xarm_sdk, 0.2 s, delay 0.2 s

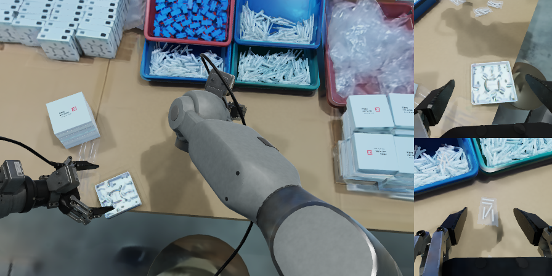R 703 -148 60, 57 -4 -82, -7 -100 0, 73. L 423 48 62, 47 -53 -71, -75 -66 -1, 100. Camera 240 -239 852, 41 12 -90, 28 -96 0
right.set_servo_cartesian([703.0, -147.7, 60.4, 179.9, -35.0, -4.2])
right.set_gripper_position(617)
left.set_servo_cartesian([422.7, 47.6, 61.6, -179.5, -45.0, -49.1])
left.set_gripper_position(848)

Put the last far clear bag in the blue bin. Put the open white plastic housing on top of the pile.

right.set_servo_cartesian([702.6, -147.2, 57.4, 180.4, -34.6, -4.7])
right.set_gripper_position(639)
left.set_servo_cartesian([420.2, 46.5, 59.7, -179.6, -44.9, -49.0])
left.set_gripper_position(850)
